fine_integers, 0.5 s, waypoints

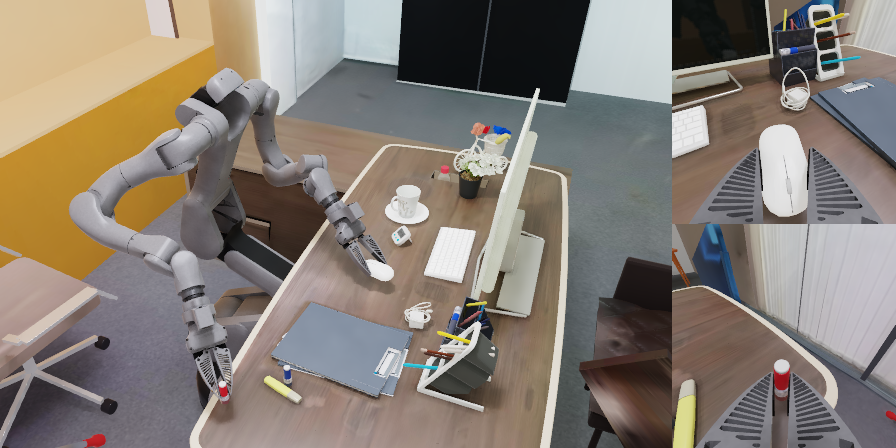R 309 -653 86, 59 -57 -57, -69 -72 0, 18. L 510 -45 75, 73 -36 -59, -45 -89 -1, 61. Camera 901 -1460 1240, -29 77 -56, 94 35 0
30931,-65316,8613,23370,-9419,12182,1806,51011,-4491,7484,25593,-6119,13110,6101

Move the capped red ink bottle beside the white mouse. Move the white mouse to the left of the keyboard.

37123,-45831,8577,26067,-4862,13528,0,56698,9741,9152,27913,-228,14192,1997
